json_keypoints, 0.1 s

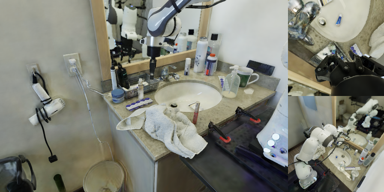R 621 109 104, -9 14 -99, -78 61 16, 55. Camera -99 622 503, 72 -46 -51, -54 -84 -1
{"arm": {"points": [632.0, 92.3, 222.0, 649.8, 85.7, 97.7, 591.7, 131.5, 109.5]}}

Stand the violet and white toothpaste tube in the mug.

{"arm": {"points": [666.7, 91.2, 211.0, 682.9, 83.6, 86.7, 625.1, 128.6, 98.5]}}
